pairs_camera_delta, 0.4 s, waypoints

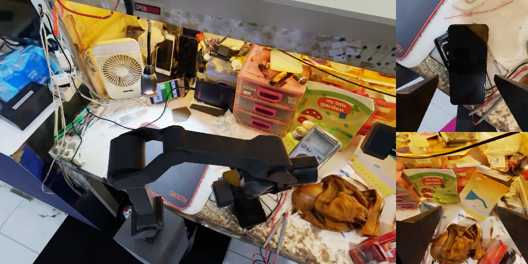R 425 30 510, 38 -19 90, 88 37 -30, 86. L 126 160 670, -4 42 91, 97 -21 14, 86. Camera 720, -2 -58 -81

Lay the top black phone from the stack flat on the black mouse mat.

R: rotation rx=+0.1 ry=+0.0 rz=+0.0 | L: position x=+3 y=+15 z=+38 rotation rx=+0.0 ry=+0.3 rz=-0.4 grip=-1
